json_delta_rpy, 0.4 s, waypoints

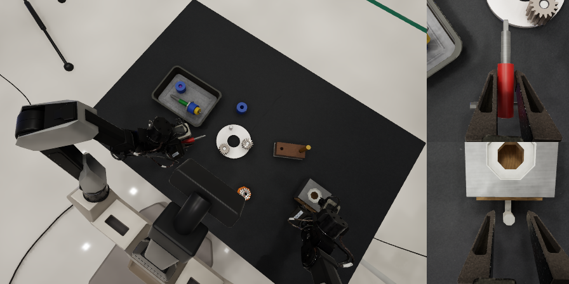R 347 -324 75, 52 0 -85, -2 -100 -1, 33. L 300 152 97, 59 -39 -71, -56 -83 -1, 15. Camera 208 -21 855, 18 13 -98, 59 -80 0

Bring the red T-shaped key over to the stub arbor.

{"right": {"position": {"x": 1.3, "y": 0.0, "z": 1.8}, "rotation": {"roll": -0.1, "pitch": 0.2, "yaw": 0.0}}, "left": {"position": {"x": -30.3, "y": -124.6, "z": -14.4}, "rotation": {"roll": 0.0, "pitch": 0.8, "yaw": 2.3}, "grip": 0.00}}
